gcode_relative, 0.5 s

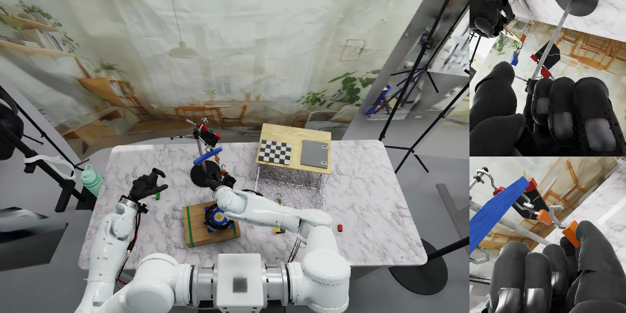R 513 71 209, 75 -44 -50, -38 -90 22, 12, tips 8 -131 190, 20 -143 182, 11 -119 114, 15 -111 103, 21 -115 96. L 424 307 309, 29 -86 -42, 96 25 16, 31, tips -32 136 201, -22 165 201, -11 118 119, -7 115 105, 2 117 92. Camera -119 -7 1290, 56 2 -83, -1 -100 -3

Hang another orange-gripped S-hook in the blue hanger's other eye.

T1 G91 G1 X4.5 Y59.1 Z3.9 A-5.4 B-8.9 C2.1 S0.0
T2 G91 G1 X0.0 Y0.0 Z0.0 A0.0 B0.0 C0.0 S30.0
